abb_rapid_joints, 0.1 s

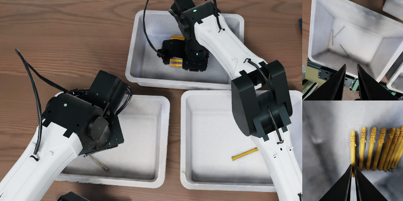R joints 29 151 134 -70 0 -58, 456 -1 26, 6 3 -100, 100 -6 6, 7. L joints -23 66 53 -73 -10 -42, 180 208 165, 13 13 -98, 35 -93 -8, 26. Camera -5 10 873, 37 12 -92, 8 -99 -10
T_ROB_R: MoveAbsJ [29.4,150.7,134.3,-69.6,-0.1,-58.3], vmax, fine, tool0;
T_ROB_R: g_MoveTo 6.8;
T_ROB_L: MoveAbsJ [-23.3,65.8,52.9,-72.9,-10.2,-41.6], vmax, fine, tool0;
T_ROB_L: g_MoveTo 25.7;

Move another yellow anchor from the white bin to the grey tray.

T_ROB_R: MoveAbsJ [29.1,151.7,135.1,-69.8,-0.6,-58.3], vmax, fine, tool0;
T_ROB_R: g_MoveTo 1.6;
T_ROB_L: MoveAbsJ [-23.0,66.4,53.5,-73.1,-8.6,-41.9], vmax, fine, tool0;
T_ROB_L: g_MoveTo 25.4;
